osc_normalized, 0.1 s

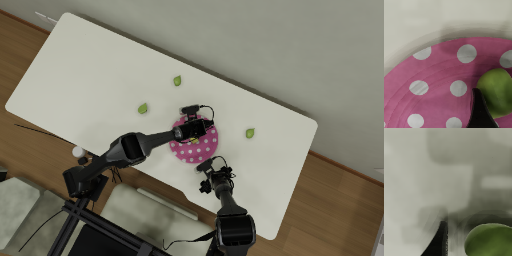R 244 -158 12, -1 -1 -100, 89 -46 0, 81. L 420 33 24, 18 14 -97, 65 -76 2, 34. Camera 234 -54 1097, 16 8 -98, 46 -89 0

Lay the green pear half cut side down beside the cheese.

[0.002, 0.001, 0.000, 0.000, 0.000, 0.000, -0.50, 0.000, -0.002, 0.006, 0.007, -0.010, 0.002, 0.09]
